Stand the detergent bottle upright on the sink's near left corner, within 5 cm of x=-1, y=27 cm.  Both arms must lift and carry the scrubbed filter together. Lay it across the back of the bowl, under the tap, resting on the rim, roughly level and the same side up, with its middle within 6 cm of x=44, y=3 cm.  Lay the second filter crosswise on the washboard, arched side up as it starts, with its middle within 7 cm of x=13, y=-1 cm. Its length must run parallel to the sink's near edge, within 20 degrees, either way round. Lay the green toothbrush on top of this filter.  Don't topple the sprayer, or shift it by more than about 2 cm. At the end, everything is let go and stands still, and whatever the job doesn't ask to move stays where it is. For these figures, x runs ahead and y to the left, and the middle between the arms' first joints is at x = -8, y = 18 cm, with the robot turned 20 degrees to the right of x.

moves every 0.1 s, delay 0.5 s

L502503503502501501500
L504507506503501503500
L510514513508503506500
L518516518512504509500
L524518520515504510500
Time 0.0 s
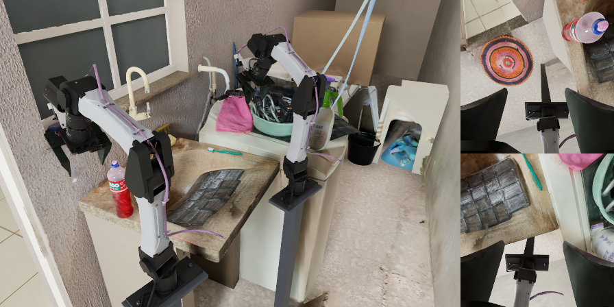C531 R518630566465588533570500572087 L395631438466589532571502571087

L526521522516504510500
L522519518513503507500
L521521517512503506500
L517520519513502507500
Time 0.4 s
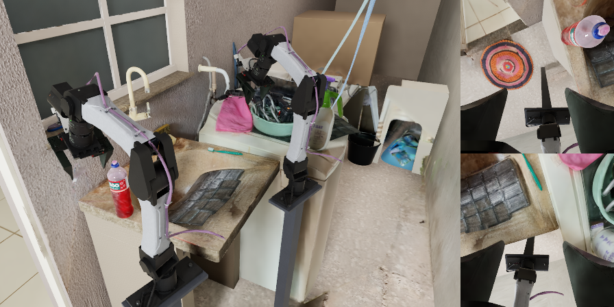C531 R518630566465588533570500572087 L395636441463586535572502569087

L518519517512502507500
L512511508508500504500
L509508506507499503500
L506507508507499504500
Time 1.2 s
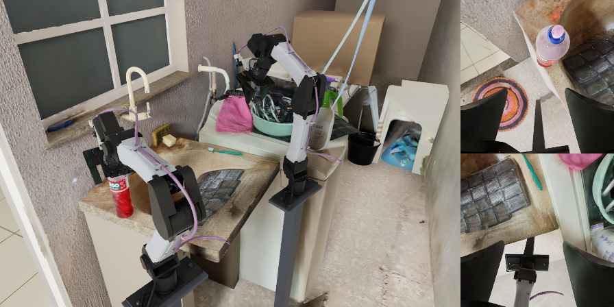C531 R518630566465588533570500572087 L406651454454565561580500560087

L503502503504499503500
L503501504505499503500
L504502504505499503500
L503500503504499502500
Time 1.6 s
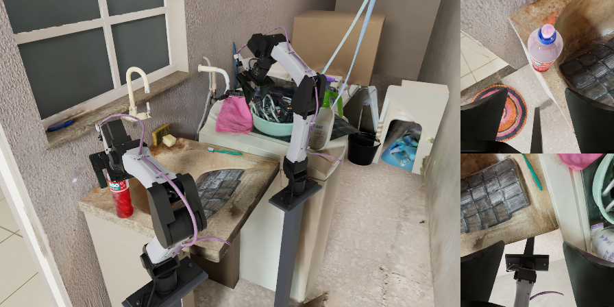C531 R518630566465588533570500572087 L408654457453559565581500559087

L502499502503499501500
L500497501503499501500
L500496501503499501500
L500496501503499501500
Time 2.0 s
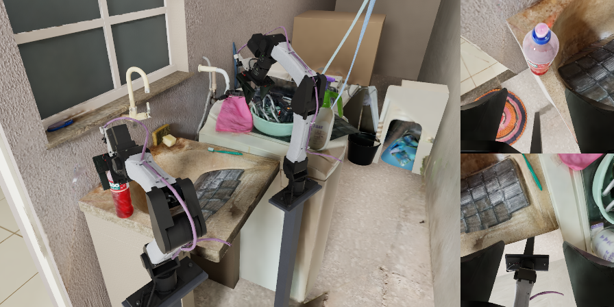C531 R518630566465588533570500572087 L409656459452556567582500558087

L500495501503499501500
L501496500
hold
hold
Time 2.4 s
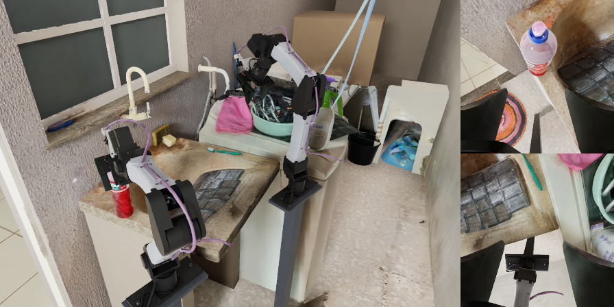C531 R518630566465588533570500572087 L410657459452555568582500558087

hold
hold
L498505504
L496510507
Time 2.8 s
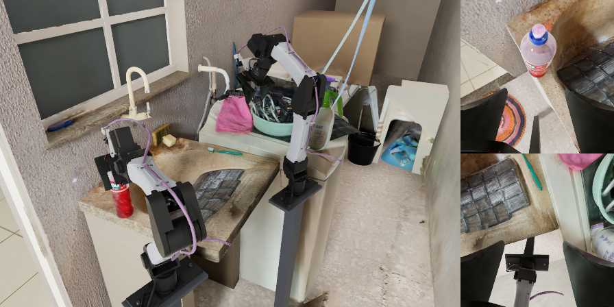C531 R518630566465588533570500572087 L410656459451553569581499558087

L491522514
L488532520
L492528514496500498500
L492528514496500498500
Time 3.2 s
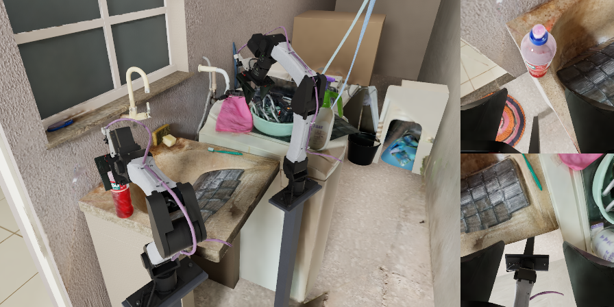C531 R518630566465588533570500572087 L410656459451553569581499559087

L489520517
L488522518
L493523510496500498500
L493517509497500498500
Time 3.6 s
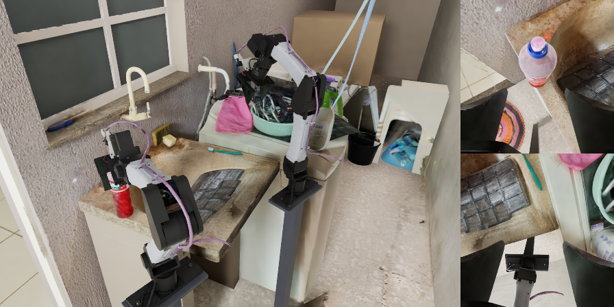C531 R518630566465588533570500572087 L407661465450550570581499559087

L493512510
L493512510
L493509509
L494507508
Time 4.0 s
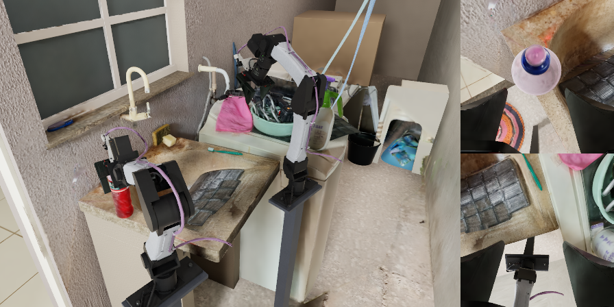C531 R518630566465588533570500572087 L403667470450550570581499559087

L494504506
L494503507
L493502508
L493502508
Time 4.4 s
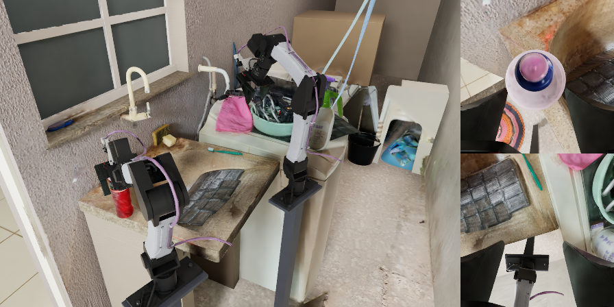C531 R518630566465588533570500572087 L401672473450552569581500559087

L494500507
L495497506
L495495505501500500460
L495495505501500501460
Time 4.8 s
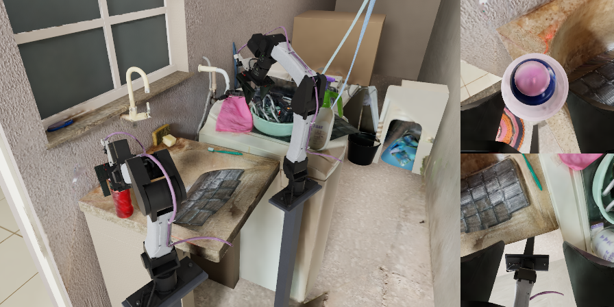C531 R518630566465588533570500572087 L400674475451553569581500559087

L495495504501500501474
L496495505501500500484
L497495504501500500483
L498495503501500501483
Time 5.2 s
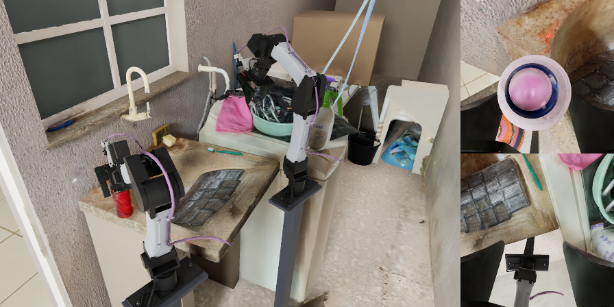C531 R518630566465588533570500572087 L400676476451554568581500559078

L499495502
L499495502
L499495501
L499495501
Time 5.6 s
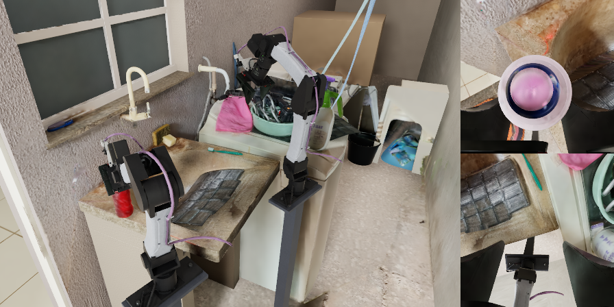C531 R518630566465588533570500572087 L399676476451554568581500559061

L499495501
L499496501
L499495501
L499496501
L499496501
L499496501
L499496501
L499496501
L499496501
L499497501
L500498500
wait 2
L502496498
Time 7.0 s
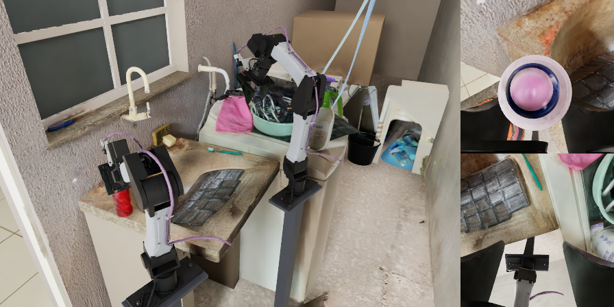C531 R518630566465588533570500572087 L399675477451554568581500559061

L504492497
L510484493500501500490
L514475492502502501490
L524469493503507502490
L532469494504510502490
L541477496503516501490
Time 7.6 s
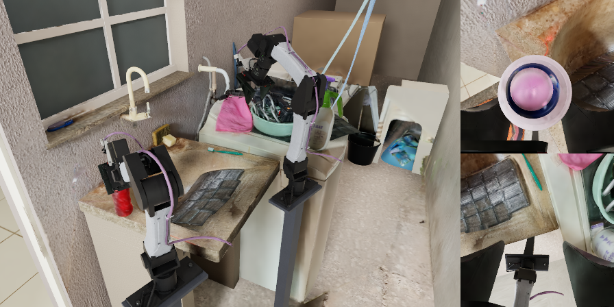C531 R518630566465588533570500572087 L399675477451554568581500559061

L545485498502520501490
L537493500501518500490
L540498499500520499490
L544502497498522499490
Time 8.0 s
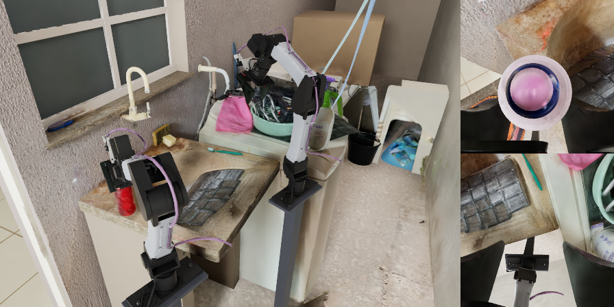C531 R518630566465588533570500572087 L404669473453555569582500557061

L541504497498520499490
L544503496499521499490
L546505493499522499490
L542508493498520498490
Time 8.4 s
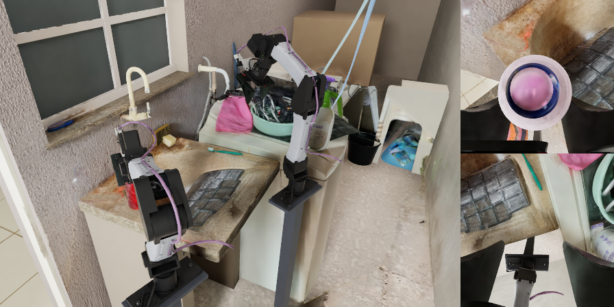C531 R518630566465588533570500572087 L415662472463552577590500544061

L542510489498521498490
L544516484496522498490
L543517483496521498490
L544518481497522498490
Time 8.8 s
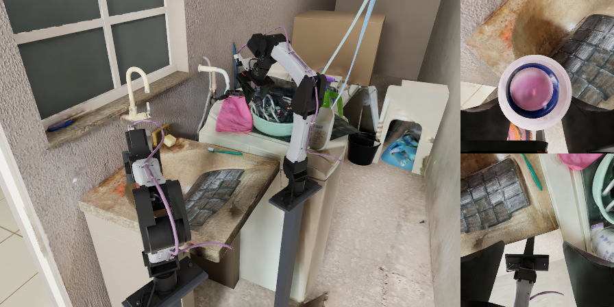C531 R518630566465588533570500572087 L427660471477552582596501527061

L544520477496522499490
L543521475495521499490
L544520475495521499490
L543521475495521498490
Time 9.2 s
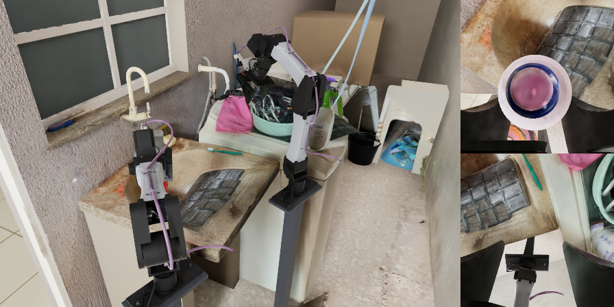C531 R518630566465588533570500572087 L438658468492551586600501509061

L541522475495520498490
L541523474495521499490
L542522473494521499490
L540522473494520499490
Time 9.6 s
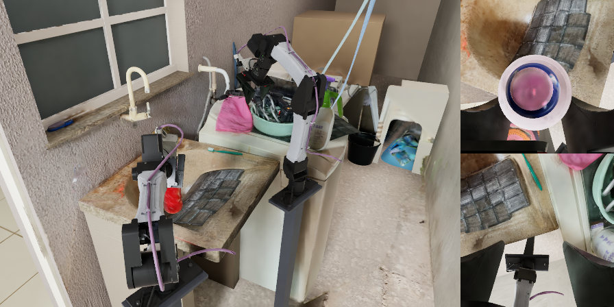C531 R518630566465588533570500572087 L448658463507551586600501492061

L538523473494518499490
L536524473493517500490
L530526476492513501490
L524528481492510501490
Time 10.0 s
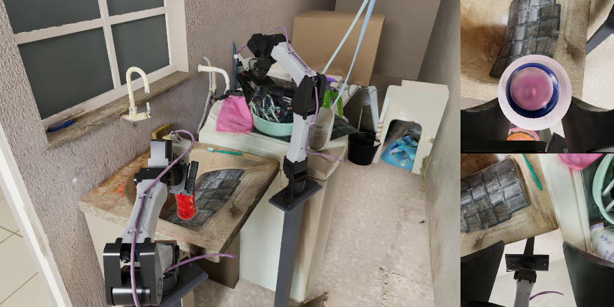C531 R518630566465588533570500572087 L461659456523551583596502472061

L518529484493507501490
L513529488493504502490
L509529492494502501490
L505529495495500501490
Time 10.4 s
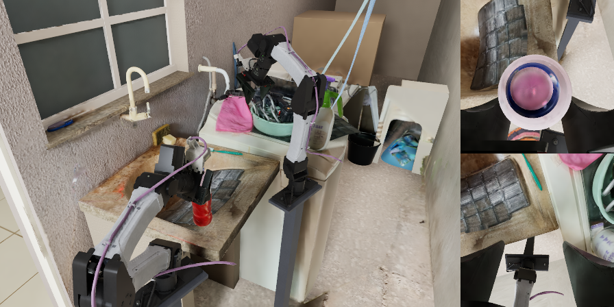C531 R518630566465588533570500572087 L474659448543549576586502449061

L502530496495500501490
L502526496495500501490
L502524497495500501490
L502524497496500501490
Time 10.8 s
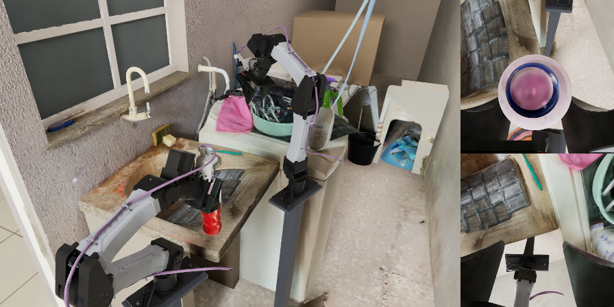C531 R518630566465588533570500572087 L483663442553551567578501438061

L502526497496500501490
L501525496495500502490
L501523497495500502490
L501522497495500501490
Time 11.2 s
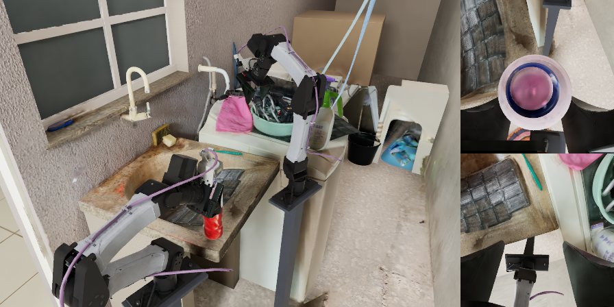C531 R518630566465588533570500572087 L484666441553552567578501437061

L501522497495500501490
L501521496495500501490
L501518497496500501490
L501517497496500501490
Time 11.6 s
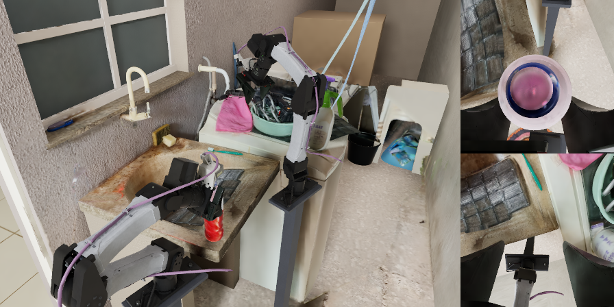C531 R518630566465588533570500572087 L484668441554551567578501437061

L501518497495500501490
L500518497495500501490
L500515497496500501490
L501509498
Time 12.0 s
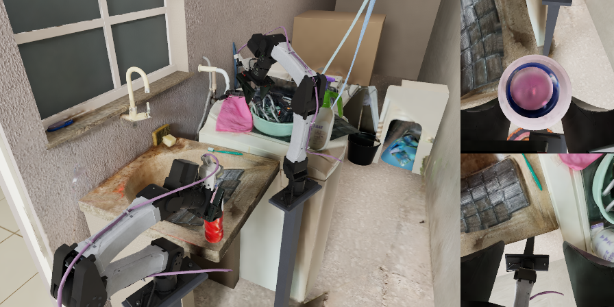C531 R518630566465588533570500572087 L484670441553552567578501437061

L501504499
hold
hold
hold
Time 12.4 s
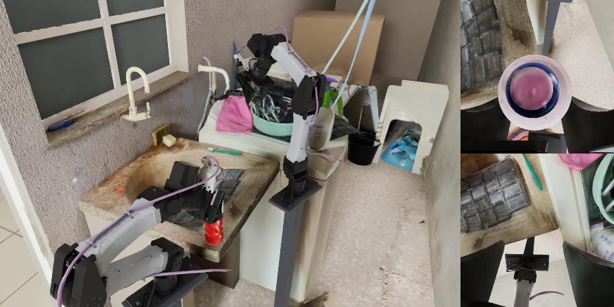C531 R518630566465588533570500572087 L484672441553553566578500437061

L500503500
L500505500
L499506500
L499505500
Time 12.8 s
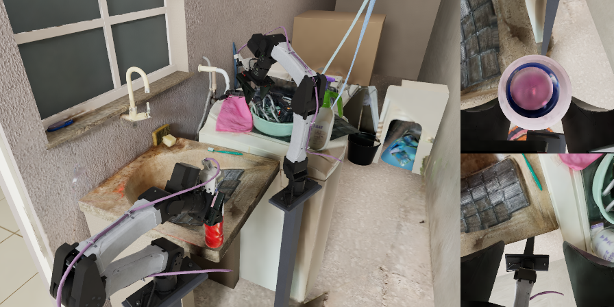C531 R518630566465588533570500572087 L484674440553554565578499437061

L500503500500500500527
L499501500500500500527
L498503499499500501520
L497505497
L497505497
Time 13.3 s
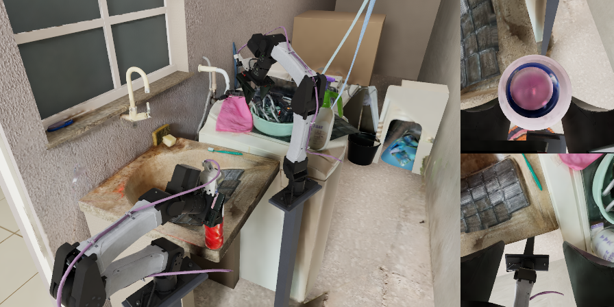C531 R518630566465588533570500572087 L484675441553555565578499437061

L498505497
L498504498
L496500496
L494495494
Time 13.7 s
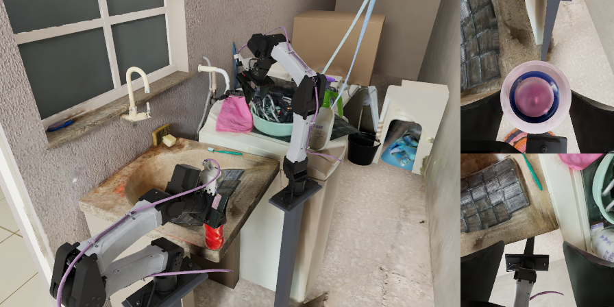C531 R518630566465588533570500572087 L485674441554553566578499437086

L491483490
L488471487
L486461487503499497500
L484458487502499497500
L482462492498496498500
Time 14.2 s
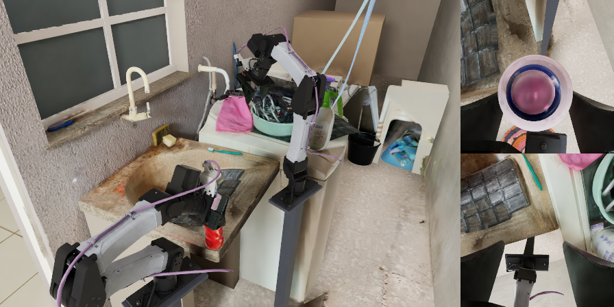C531 R518630566465588533570500572087 L484676440553556564578499437086

L483466496495494498500
L484473502491492498500
L484478506488491498500
L484480509488490498500
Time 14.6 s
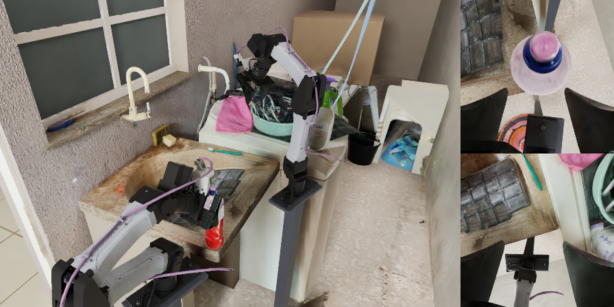C531 R518630566465588533570500572087 L479672435550558564580498440086

L483479510488489498500
L483483512488488497500
L482486515489487497500
L485496519489486496500
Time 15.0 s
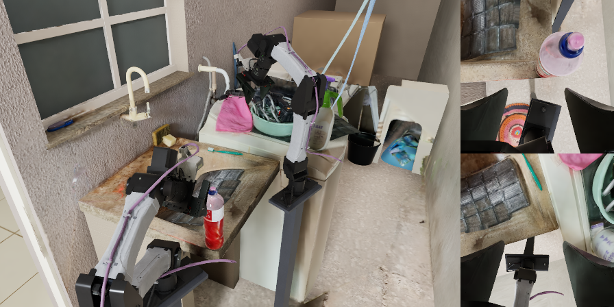C531 R518630566465588533570500572087 L469661433538564566589492456086

L487502522488484495500
L487510526488481493500
L485513531489478493500
L486515531488477493500
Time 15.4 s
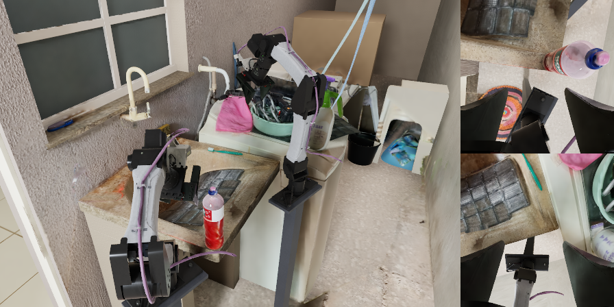C531 R518630566465588533570500572087 L462657435529574561595485472086

L486518529487477493500
L486519529487476493500
L485518530487476493500
L486517531488475493500
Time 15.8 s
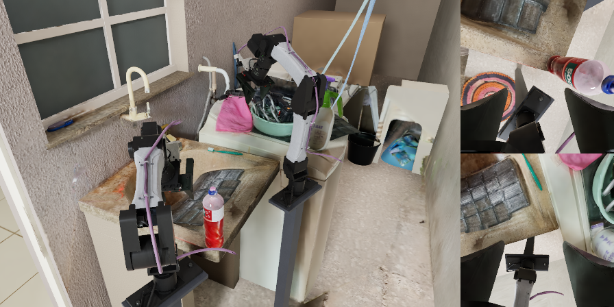C531 R518630566465588533570500572087 L458659441524581553597478489086

L485516533489475493500
L488516531489475493500
L490517530489475493500
L495519528490475493500
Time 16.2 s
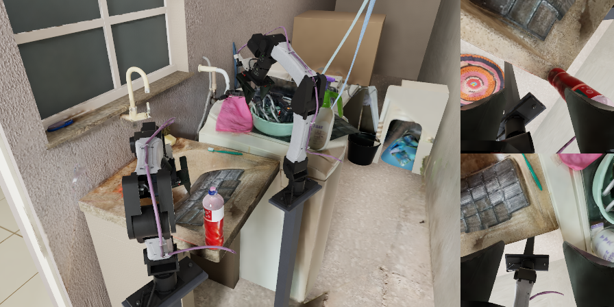C531 R518630566465588533570500572087 L454667451520588544594471517086

L499521527491475493500
L504523524491474492500
L507524522491474491500
L507517514494481494500
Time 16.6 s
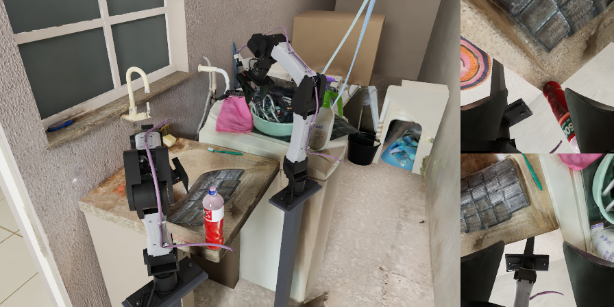C531 R518630566465588533570500572087 L451673459518592535586468539086

L509518510493483494500
L510520509493484494500
L510525507491484493500
L508520502492488495500
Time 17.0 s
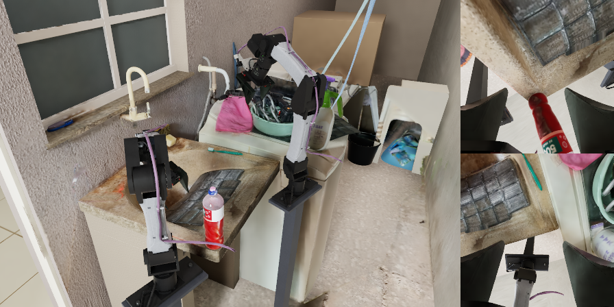C531 R518630566465588533570500572087 L450681466518594529572467562086

L507517501493490496500
L507516502495492496500
L507517502494492496500
L507517500494493496500
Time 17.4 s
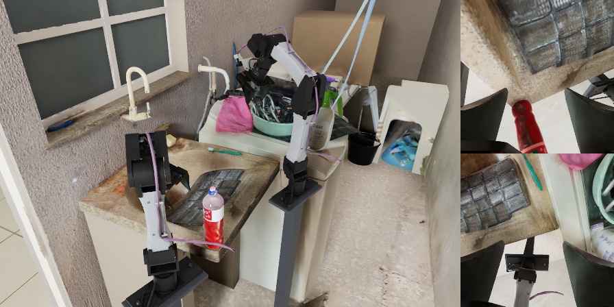C531 R518630566465588533570500572087 L452685472519594528555466576086

L507516501495493497500
L508515501495494497500
L508516500494494496500
L506514499495495497500
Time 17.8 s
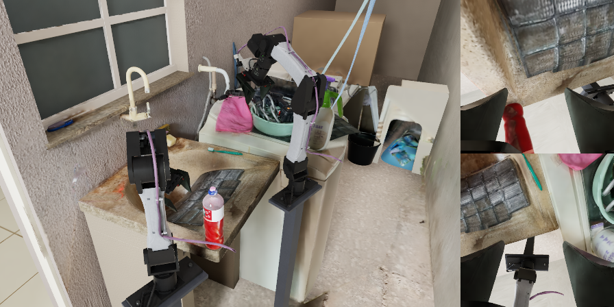C531 R518630566465588533570500572087 L453689474519595526546468583086

L505511498496497497500
L505508497497498498500
L505508497497499498500
L505508497497500498500
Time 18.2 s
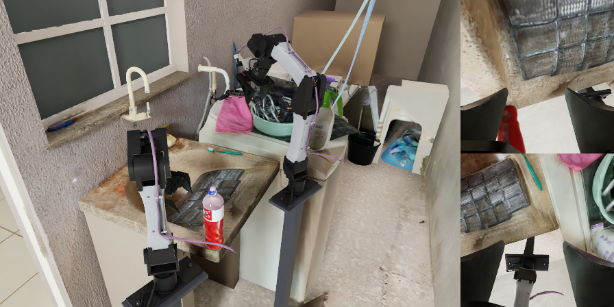C531 R518630566465588533570500572087 L454691475520595525539469587086

L505508497
L505507497
L504504498
L502501500
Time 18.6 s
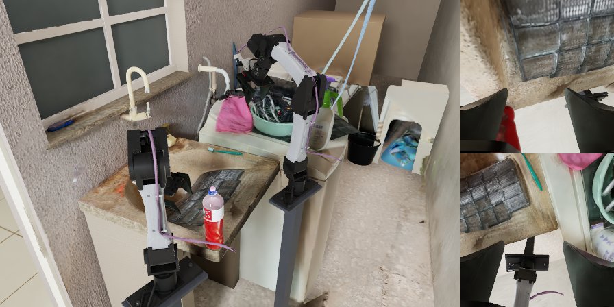C531 R518630566465588533570500572087 L455692476520595524536470588086

hold
hold
hold
hold
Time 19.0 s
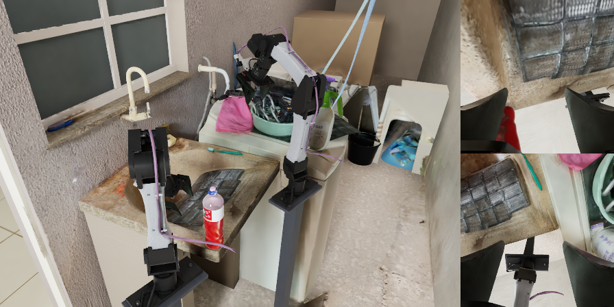C531 R518630566465588533570500572087 L456694475521595522536472589086

L500503501
L501507502
L502514503
L504520502
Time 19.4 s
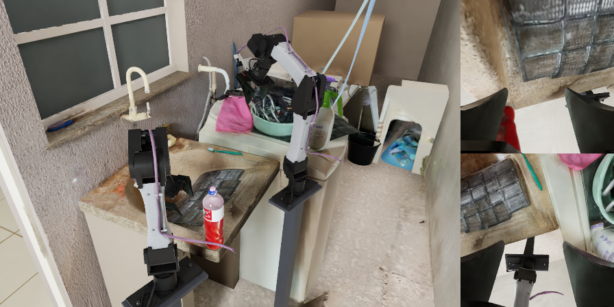C531 R518630566465588533570500572087 L456695475522595521536472589086

L504524502
L504526502
L503524502
L502522500
L501514499
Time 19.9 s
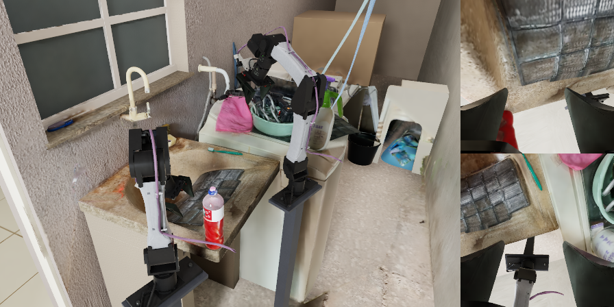C531 R518630566465588533570500572087 L456696476522595523536470589086

L501512499
L501511501
L501511500
L500509498
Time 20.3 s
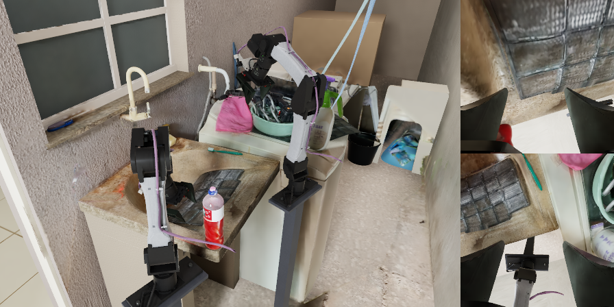C531 R518630566465588533570500572087 L457705478522595523536470588086

L500508499
L500508500
L500509500
L500508499
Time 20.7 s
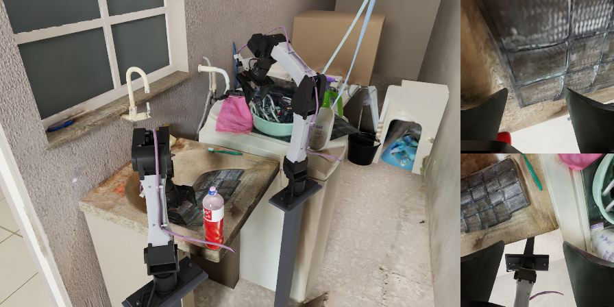C531 R518630566465588533570500572087 L458709479522595523536471589086

L500507499
L500505498
L499504497
L499503497
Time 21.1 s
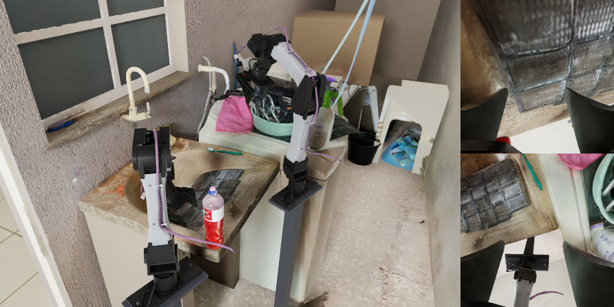C531 R518630566465588533570500572087 L458712479522595522536471589086

L499503497
L499503497
L499503497
L499503497
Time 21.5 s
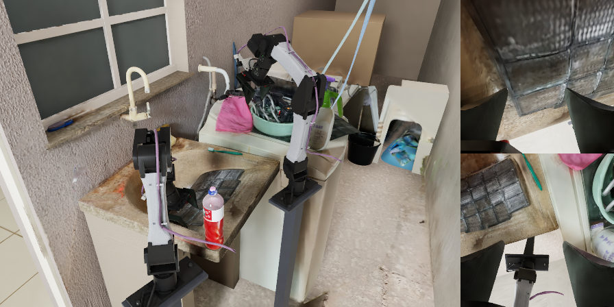C531 R518630566465588533570500572087 L459713480522595523536470588086

L499503497
L499503497
L499503497
L499503497
L499502497
L500502498
L500501499
L501500502500499500500
L503499505
L504497509502499499500
L505496514503499499500
L507494518504499498500
L510493523505500497500
L512490525507500496500
L511486527508500495500
L512482525510501495500
